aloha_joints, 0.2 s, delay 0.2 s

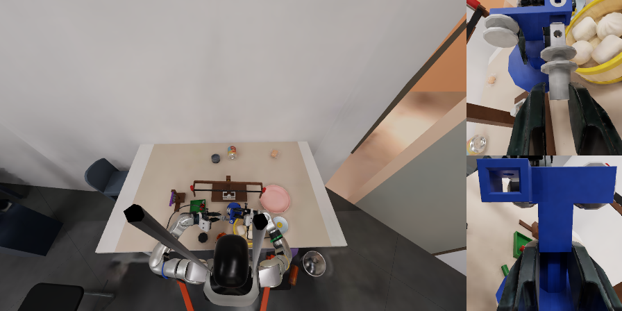R joints -37 -35 24 3 20 -28 54, 275 17 170, 11 99 0, 73 -8 67, 20. L joints -17 72 -8 -20 -28 -22 -50, 243 79 177, 25 -91 -34, -71 7 -70, 16. Camera -71 -6 1077, 63 2 -78, 3 -100 0
[-0.294, 1.257, -0.135, -0.349, -0.496, -0.387, -0.876, 0.19, -0.638, -0.608, 0.423, 0.044, 0.356, -0.484, 0.941, 0.24]

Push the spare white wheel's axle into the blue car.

[-0.286, 1.266, -0.132, -0.415, -0.472, -0.335, -0.827, 0.00, -0.638, -0.608, 0.423, 0.044, 0.356, -0.484, 0.941, 0.00]
